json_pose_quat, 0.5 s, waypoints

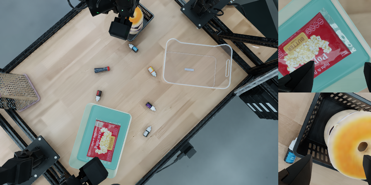R 129 -163 137, 11 -7 -99, 49 -87 11, 42. L -171 294 173, -7 -5 -100, 11 99 -6, 41. Camera -127 25 699, 6 -6 -100, -68 -73 1
{"right": {"position": [0.129, -0.163, 0.137], "rotation": [0.046, 0.965, 0.254, 0.043], "gripper": 0.042}, "left": {"position": [-0.171, 0.294, 0.173], "rotation": [0.034, -0.057, -0.997, 0.028], "gripper": 0.041}}

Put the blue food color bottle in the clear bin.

{"right": {"position": [0.092, -0.144, 0.153], "rotation": [0.051, 0.979, 0.156, 0.118]}, "left": {"gripper": 0.042}}
